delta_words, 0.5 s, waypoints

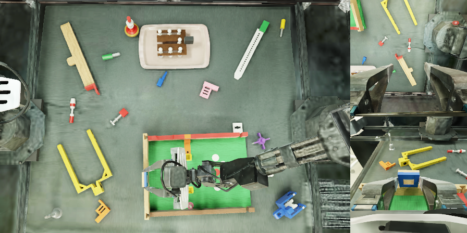R -60 768 -26, -92 40 -6, -5 1 100, 38. L -299 521 116, 1 100 0, -100 1 -2, 51. Camera 858, 2 98 18, 100 -2 0

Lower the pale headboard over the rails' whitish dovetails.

R right 2 down 17 tipaway 0 close 38 L right 0 tipaway 0
